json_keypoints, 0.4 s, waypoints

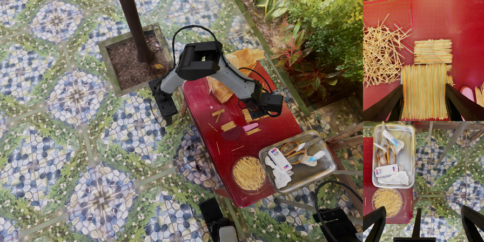R 276 -353 308, 44 0 -90, 1 -100 1, 98. L 383 74 48, 47 -2 -88, -11 -99 -4, 54. Camera -49 -45 876, 10 23 -97, 92 -39 0
{"right": {"points": [223.3, -353.0, 415.9, 275.1, -294.0, 307.6, 276.6, -412.2, 308.4]}, "left": {"points": [326.4, 75.9, 153.9, 378.4, 37.2, 46.4, 386.6, 110.3, 49.3]}}

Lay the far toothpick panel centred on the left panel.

{"right": {"points": [223.2, -353.0, 415.9, 275.0, -294.0, 307.7, 276.5, -412.1, 308.4]}, "left": {"points": [297.2, 75.7, 136.6, 349.1, 31.8, 31.8, 361.1, 100.6, 32.2]}}
